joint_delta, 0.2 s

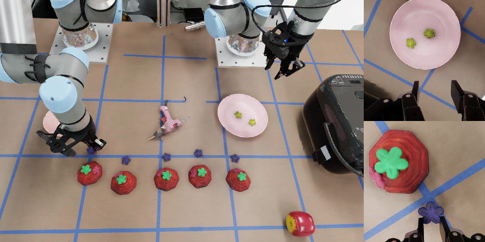R joints 90 -69 115 -137 -89 31, 527 -235 32, 0 0 -100, -51 -86 0, 23. L joints -69 -66 -125 -78 89 80, 347 360 236, 0 0 -100, -86 -51 0, 44. Camera 857 11 802, -49 7 -87, 2 100 7

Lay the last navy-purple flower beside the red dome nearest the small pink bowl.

R501505503492500501477 L500500500500500500499
